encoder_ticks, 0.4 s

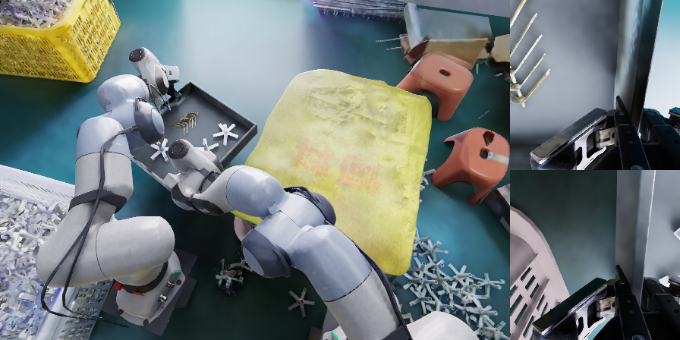R joints 57 79 8 -58 -20 136 92, 358 343 210, 9 -3 -100, 32 95 0, 10. L joints 33 86 -11 -49 -3 144 54, 712 641 206, 24 -9 -97, 32 95 0, 10. Camera 6 3 1322, 40 13 -91, 35 -94 1
2702,2947,2137,1392,1821,3594,3095,10,2425,3025,1924,1496,2018,3686,2666,10

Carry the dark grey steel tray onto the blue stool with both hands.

2699,2952,2141,1402,1826,3588,3092,46,2429,3021,1920,1483,2016,3691,2670,46
